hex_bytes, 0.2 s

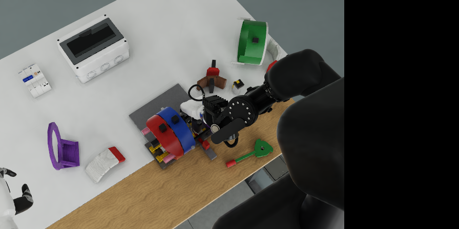R 49 1115 475, -49 75 -45, -58 11 81, 22, tips -110 116 151, -124 163 166, -106 114 121, -122 112 104, -143 110 95. L -343 882 246, 30 61 73, -66 -42 62, 27, tips 48 113 187, 51 175 197, 52 125 145, 71 130 131, 93 133 126. Camera 1173, 0 91 42, 100 0 0

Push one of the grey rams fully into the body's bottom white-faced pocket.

7FB8057F6800800800D1B800800800800800800800800800800800800800800800800800800800800800B05800800800800800800800800800800800800800800800
